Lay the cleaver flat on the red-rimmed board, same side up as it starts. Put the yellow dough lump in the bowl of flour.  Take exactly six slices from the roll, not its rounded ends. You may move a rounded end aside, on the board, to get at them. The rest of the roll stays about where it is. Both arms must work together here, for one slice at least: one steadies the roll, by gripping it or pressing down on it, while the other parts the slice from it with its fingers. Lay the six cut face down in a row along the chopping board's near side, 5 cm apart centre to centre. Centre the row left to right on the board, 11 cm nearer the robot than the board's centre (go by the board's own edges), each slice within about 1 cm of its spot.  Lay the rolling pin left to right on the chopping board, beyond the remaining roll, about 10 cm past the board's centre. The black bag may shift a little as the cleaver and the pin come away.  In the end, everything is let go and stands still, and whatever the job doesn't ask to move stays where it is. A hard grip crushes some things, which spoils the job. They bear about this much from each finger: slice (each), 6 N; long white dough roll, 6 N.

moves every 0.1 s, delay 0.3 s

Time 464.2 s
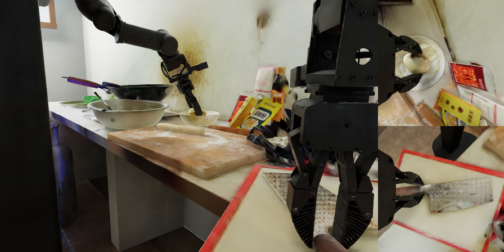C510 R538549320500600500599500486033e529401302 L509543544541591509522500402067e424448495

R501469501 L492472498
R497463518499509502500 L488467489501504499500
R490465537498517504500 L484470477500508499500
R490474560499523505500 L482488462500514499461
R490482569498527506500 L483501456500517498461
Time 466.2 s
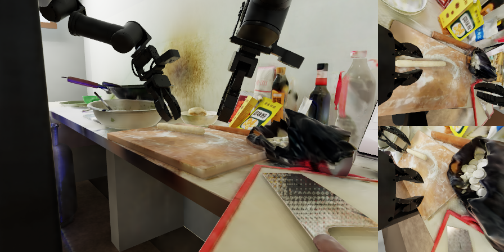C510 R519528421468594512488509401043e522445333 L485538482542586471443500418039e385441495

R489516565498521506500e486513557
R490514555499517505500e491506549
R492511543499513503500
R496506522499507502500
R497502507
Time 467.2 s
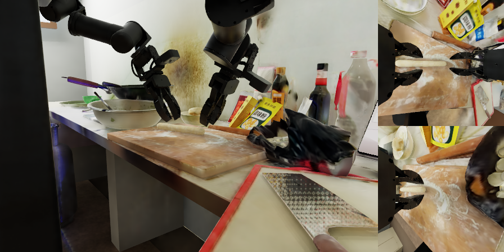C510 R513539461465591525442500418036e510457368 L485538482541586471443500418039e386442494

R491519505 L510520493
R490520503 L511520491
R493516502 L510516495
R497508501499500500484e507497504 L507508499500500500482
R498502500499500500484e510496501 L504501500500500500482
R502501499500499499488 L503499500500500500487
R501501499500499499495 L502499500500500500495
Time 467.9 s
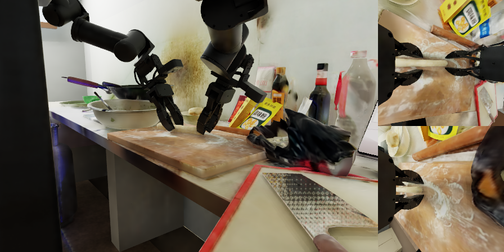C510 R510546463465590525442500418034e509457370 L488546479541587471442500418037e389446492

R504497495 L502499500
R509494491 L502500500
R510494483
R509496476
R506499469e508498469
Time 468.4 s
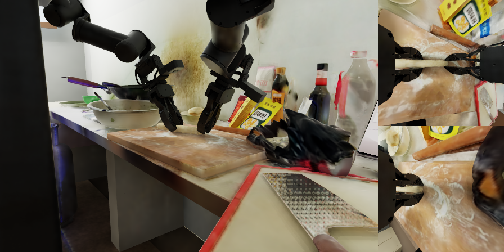C510 R511545463465591524443500418021e512456369 L488546479541587471442499418023e390446492

R504500467e506497467
R502506475
R499510486
R499506495
R501503496
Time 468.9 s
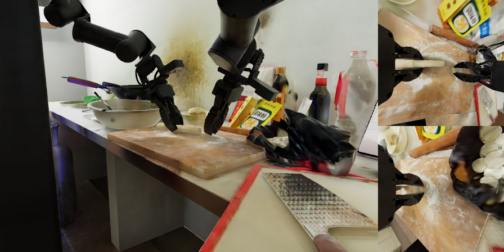C510 R515545449466591524443500418021e515455358 L488546479541587471442499418023e390446492

hold
hold
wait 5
R500500500500500500514
R500499500500500500514
R500488500500500500511
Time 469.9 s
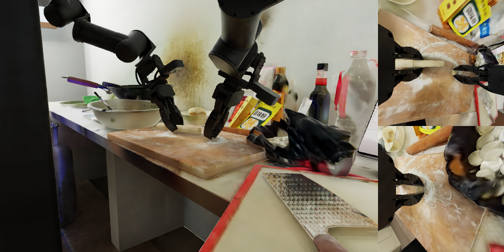C510 R515546447465591524443500418021e515455355 L488546479541587471442500418023e390446492

R500477501
R497477515
R494483528
R490492539
R489501541
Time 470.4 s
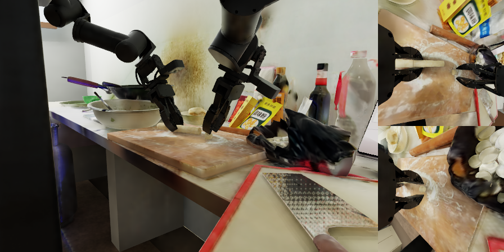C510 R515541448465591524442499418034e515455355 L488546479541587471442500418023e390446492

R489513528
R490521516
R492521506
R493514504
R495506503
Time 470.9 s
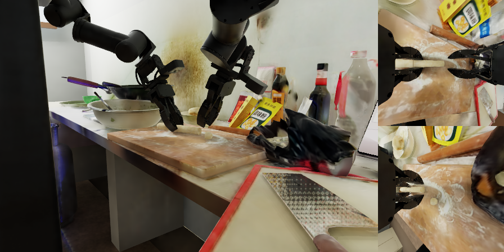C510 R510543464466591525442500418035e513456369 L488546479541587471442500418023e390446492

R497501502
R498499502
R498499502
R498499502
R498499501
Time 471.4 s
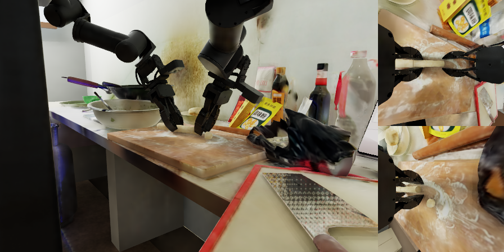C510 R509546464466591524442500418035e512456372 L488546479541587471442500418023e390446492

hold
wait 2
R500500501500500500485
R500500500500500500485
R500500500500500500488
R500500500500500500495
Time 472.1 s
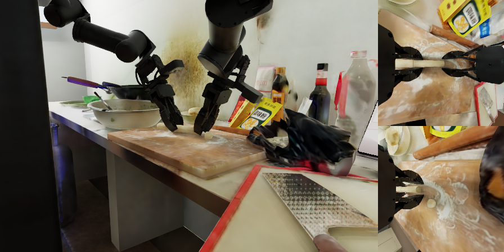C510 R509546465466591524443500418033e512456372 L488546479541587471442500418023e390446492

R503491497
R507482495e513496489
R499481494504493492500e512497479
R490483492508484482500
R471489492511477478500
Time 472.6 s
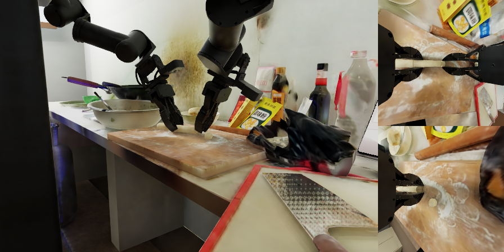C510 R508544464465590524443500418021e512456370 L488546479541587471442500418023e390446492

R465496491512474475500
R461499491512473475500
R460499491512473475500
R461499491511473474500
R460501491511473475500
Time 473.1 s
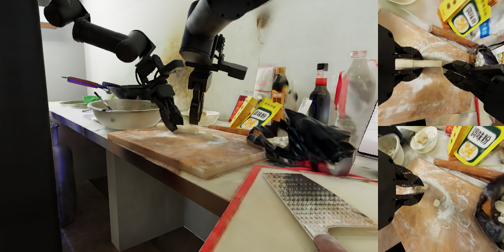C510 R502537462491594533479531407021e515455359 L488546479541587471442500418023e390446492

R461502493511473475500e487504489
R464503492511473474500e486505490
R463506492511474475500
R463506494511474474500
R463507496511474474500
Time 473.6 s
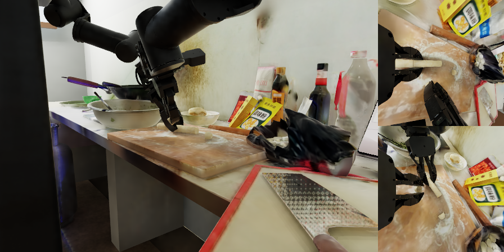C510 R485535461515581557543546423021e512456353 L488546479541587471442500418023e390446492

R464507498511474474500
R466508500511474473500
R467507501512474473500e484506509
R474513500509480479500e480506507
R482523497505487485500
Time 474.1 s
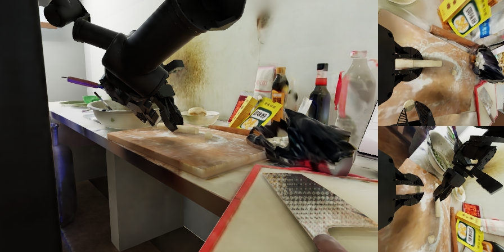C510 R464536460515554583593521469021e505459355 L488546479541587471442500418023e390446492

R491520500503493492500
R497518499500498497500
R500510499
R500503500
hold
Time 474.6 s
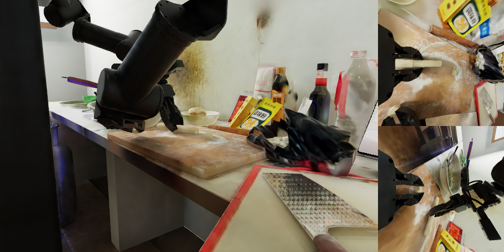C510 R456543460507542590600500493021e498461360 L488546479541587471442500418023e390446492

hold
hold
hold
hold
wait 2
R500500500500500500514
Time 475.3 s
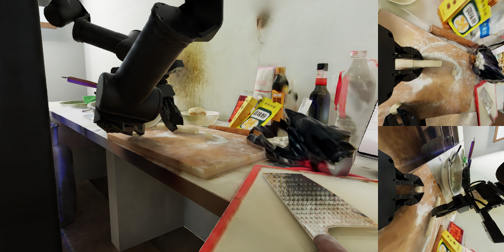C510 R456545460507543590600500492021e496461360 L488546479541587471442500418023e390446492

R500500500500500500514
R501488496500501502511
R503476493499502503505
R516480496494513513500
R527489500489522524500e507496477
R532492504488525527500e503497478
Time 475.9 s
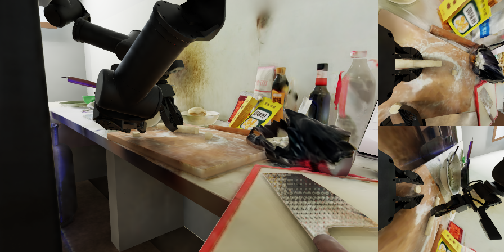C510 R456541460507543590600501491034e498461358 L488546479541587471442500418023e390446492

R535494503488527527500
R534493505488527526500
R533494505488526526500
R534494506488526527500
R535495505488526526500
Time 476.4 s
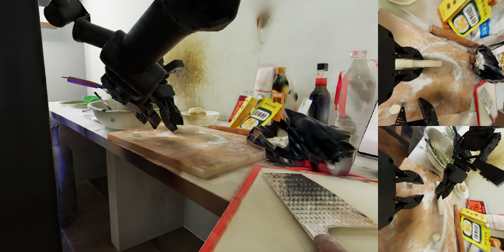C510 R470538459518566573579535449035e503459350 L488546479541587471442500418023e390446492

R536495506489526525500e496501502
R534496506489526526500e494503506
R534497506488527527500
R536498506488527526500
R538499507488527525500
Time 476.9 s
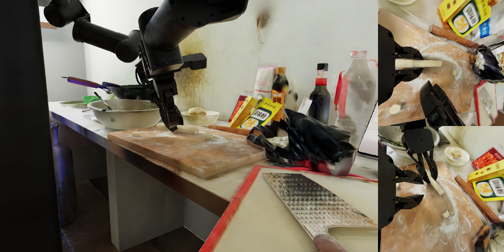C510 R486537461507588547524544413035e504459351 L488546479541587471442500418023e390446492

R538501506488527526500
R537502507488527525500
R537503506488526525500
R519512509493516516500
R505521511497508506500e509495522
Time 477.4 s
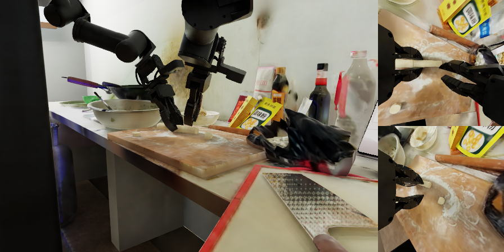C510 R502538462478594527462518409035e504459361 L488546479541587471442500418023e390446492

R491519508498502502500e508495514
R495514503
R496506502
R497502500
hold
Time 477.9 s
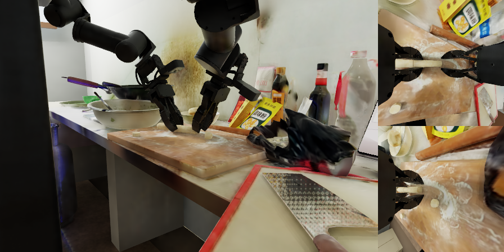C510 R507545466466591525442500419035e507458372 L488546479541587471442500418023e390446492

hold
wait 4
R500499500500500500484
R500499500500500500485
R500500500500500500488
R500500500500500500495e509497499
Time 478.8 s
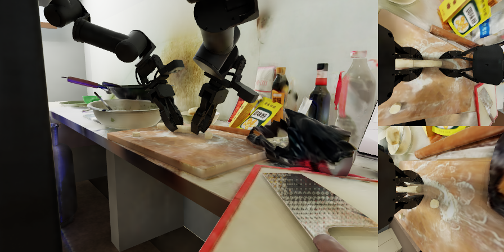C510 R506546466466591524442500418033e507457373 L488546479541587471442500418023e390446492

R504490498e513496493
R508480494
R499480492504491490500
R488484490508483480500
R470492488509476475500
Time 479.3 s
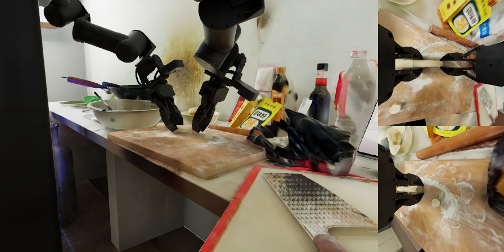C510 R507543466465591524443500418021e509457371 L488546479541587471442500418023e390446492

R465496487510474472500
R462499486510473471500
R462500485509473472500
R461501485509473472500
R463502485509473472500
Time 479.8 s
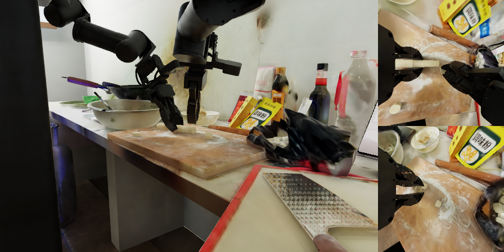C510 R499536462502594534489534407021e509457359 L488546479541587471442500418023e390446492

R462505483509473472500
R466507483509473471500
R466510481508473471500e486503489
R467510483508474471500e484504491
R466512482507475472500
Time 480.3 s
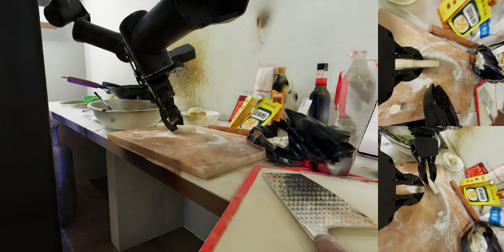C510 R484534459527578557548540422021e506458353 L488546479541587471442500418023e390446492

R466511484508474471500
R473517486507478476500
R479524488505483481500
R490523493502491490500
R497521495499497498500e482503501
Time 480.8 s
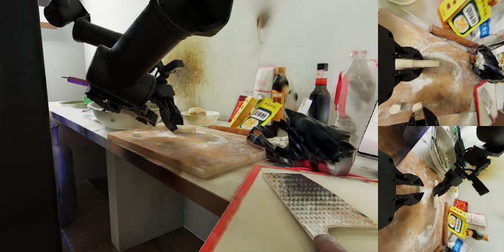C510 R468536453529548583591511461020e500460352 L488546479541587471442500418023e390446492

R501512497e489501497
R503506497
R502501499
hold
hold
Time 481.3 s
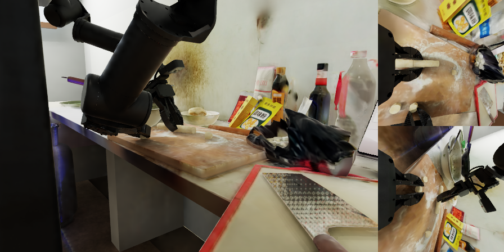C510 R464544451525542587596499473020e492461354 L488546479541587471442500418023e390446492

R501501499
R501501499
hold
hold
hold
hold
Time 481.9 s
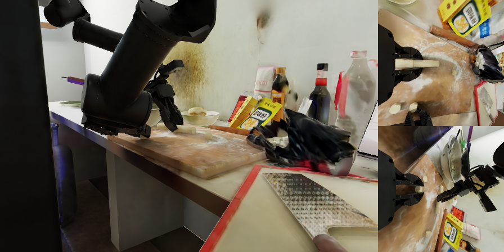C510 R464544451525542587596500472020e492461354 L488546479541587471442500418023e390446492

hold
R500500500500500500515
R500500500500500500515
R501487497499502502511
R502475493499504505500
R513479501495514517500
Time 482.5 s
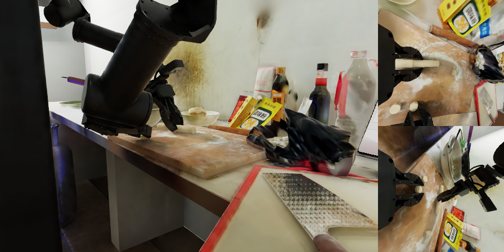C510 R464544451525542587596500472027e493461353 L488546479541587471442500418023e390446492

R524489509491523527500
R530489516491526530500e503497488
R531491515491527530500e500498491
R532493513491528530500
R531493514491527529500
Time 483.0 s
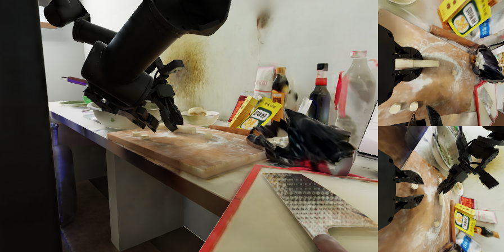C510 R472538451530563572580525445034e499459348 L488546479541587471442500418023e390446492

R533493515490527529500
R533492518491527529500
R534493519492527529500
R535496517491527529500e497503520
R536498516490527529500e497503525
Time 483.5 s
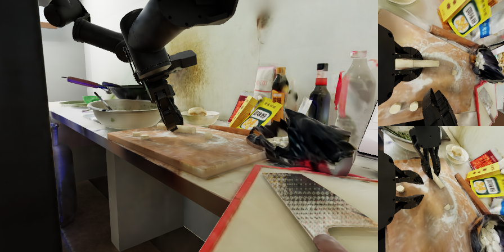C510 R485538455518587545528539413034e501459349 L488546479541587471442500418023e390446492

R536500515490528529500
R536502514490528529500
R536502515490528529500
R521512514493519519500
R505522515497510509500e511494526
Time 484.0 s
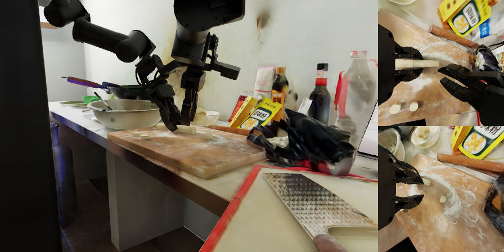C510 R500538462478594526460515410034e502460362 L488546479541587471442500418023e390446492

R492521509498503504500e511494516
R496516503
R497507503
R497502501
hold
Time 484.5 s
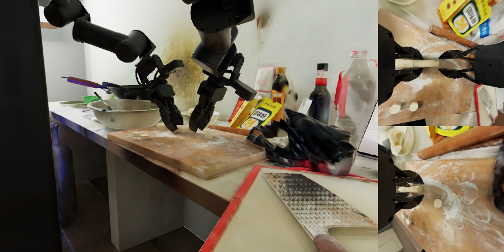C510 R505545467466591525442500419034e505458373 L488546479541587471442500418023e390446492

R498500501
R498500501
R498500501
hold
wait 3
R500500500500500500485
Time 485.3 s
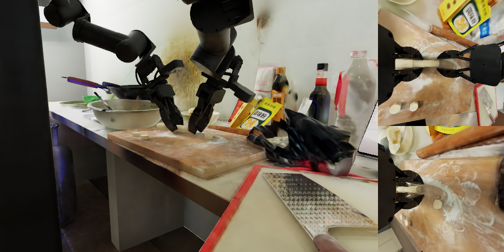C510 R504546468465591524442500418034e505458375 L488546479541587471442500418023e390446492

R500500500500500500485
R500500500500500500489
Re510497499
R503491498e514496493
R508481494
R502480490503493490500
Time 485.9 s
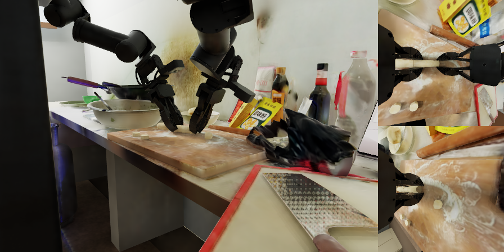C510 R504546468465590524442500419022e506458374 L488546479541587471442500418023e390446492

R494483486505485480500
R476490482506479475500
R471495480507476472500
R467499478507475472500
R468500478506475471500
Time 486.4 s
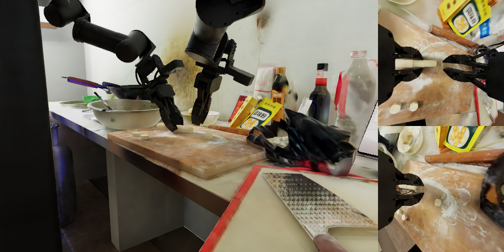C510 R505537464486596526461519410021e509457365 L488546479541587471442500418023e390446492

R468501478506476471500
R467503477506476472500
R469505475505475471500
R471507475505475471500
R472509475505476471500
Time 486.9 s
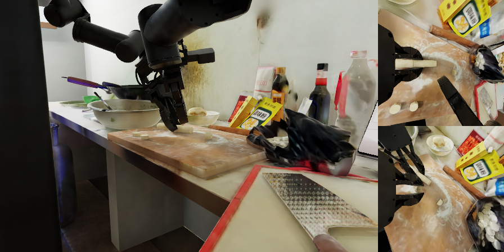C510 R493535457523589540514537408021e507458355 L488546479541587471442500418023e390446492

R473511474505476470500e482503487
R472511475505476470500e479503488
R472513474504477471500
R478518479503482477500
R485523484502486483500
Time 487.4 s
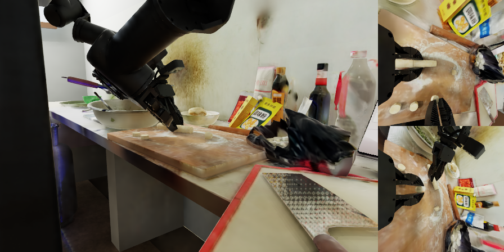C510 R479535447545557569574519435021e499460350 L488546479541587471442500418023e390446492

R493522491501493492500
R498520494
R500511498
R502505498
R502502498
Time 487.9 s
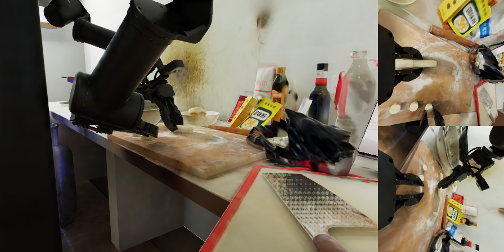C510 R472542441543542580588500453021e491461351 L488546479541587471442500418023e390446492

R502501498
R502501499
R502501499
R502501499
hold
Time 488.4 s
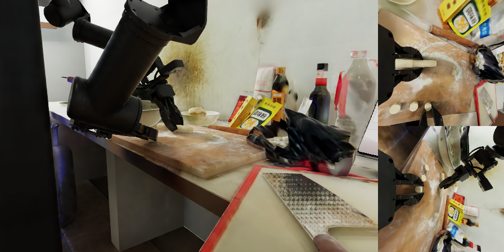C510 R472544441543542580588500453021e489462352 L488546479541587471442500418023e390446492

hold
hold
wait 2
R500500500500500500514
R500500500500500500514
R499488497499501501511
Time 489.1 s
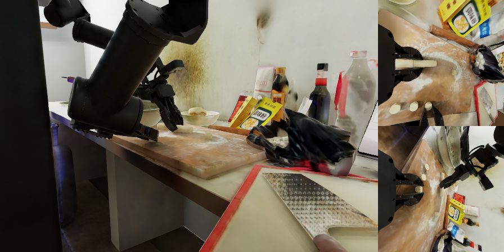C510 R472544441543542580588501452021e489461352 L488546479541587471442500418023e390446492

R499475495499502503500
R508478506497511516500
R518488516495521528500
R524489524495524531500e508497493
R525491523494524530500e506498495
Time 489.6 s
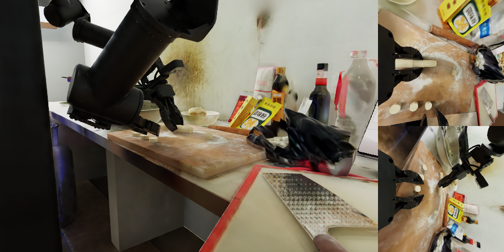C510 R473540439544547576585504448034e494460349 L488546479541587471442500418023e390446492

R526492521494526531500
R525492523494525531500
R527492524494524530500
R528491526495525529500
R528493526495525529500e500502518
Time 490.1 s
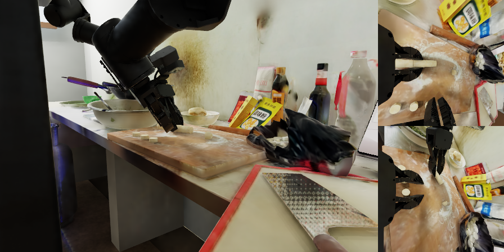C510 R483538447534580549543533416035e499459348 L488546479541587471442500418023e390446492

R529495525494525530500
R530498523493526530500
R531500523493525529500
R529501523494525529500
R530503522493525529500
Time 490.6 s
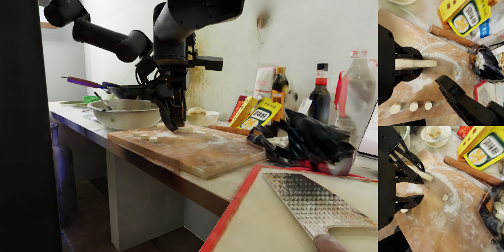C510 R494537457499596528483527405035e502460357 L488546479541587471442500418023e390446492

R515513519495516518500
R503521516498507507500e507494524
R489519509499502503500e507495514
R496515504
R496507502
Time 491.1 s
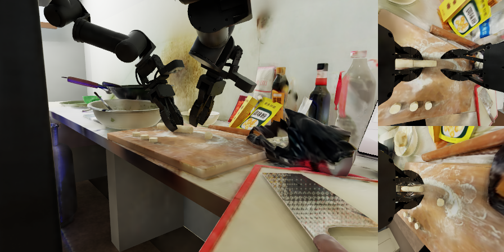C510 R504541468466591525443501418035e504458372 L488546479541587471442500418023e390446492

R497502501
R498500501
R498500501
R498500501
R498499501
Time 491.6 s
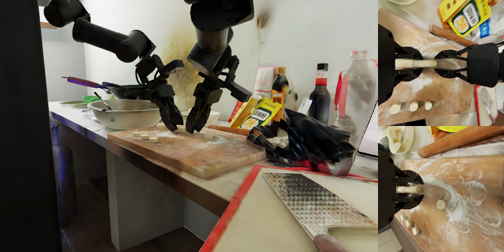C510 R502546469466591524442500418035e506457376 L488546479541587471442500418023e390446492

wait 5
R500500500500500500485
R500500500500500500485
R500500500500500500488
R500500500500500500495e510497499
R504490497e514496493
R509480494
R503480486502492488500
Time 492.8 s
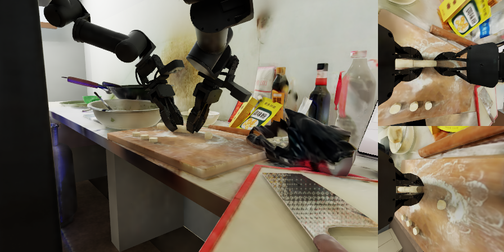C510 R501546470465591525442500419021e507457374 L488546479541587471442500418023e390446492

R496484478504484476500
R479492471504478471500
R474497469504476468500
R471499468503475467500
R472501467503475467500
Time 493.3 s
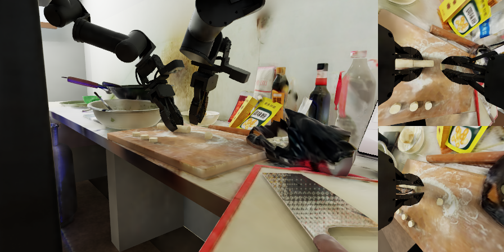C510 R504538464486596524457516411020e510457366 L488546479541587471442500418023e390446492

R473503466503475468500
R474506464502475468500
R476509465502476467500
R477511464502476466500e475505480
R477512465502476466500e471505478
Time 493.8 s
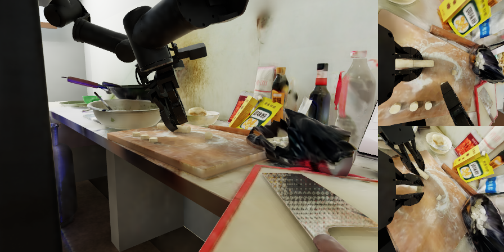C510 R494534451534586537517533407020e507458356 L488546479541587471442500418023e390446492

R477514463501477467500
R482520468500481472500
R486523475501484478500
R494523485500491488500e470502498
R499523492498498497500e474501498
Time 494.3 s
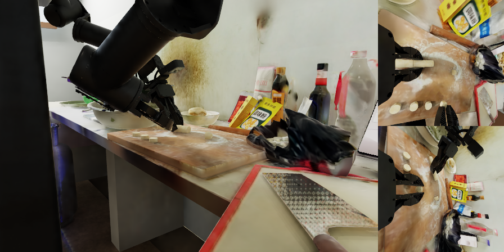C510 R482537435559548565571508430020e494460349 L488546479541587471442500418023e390446492

R504514495
R503505497
R503502498
R503502499
R503502499
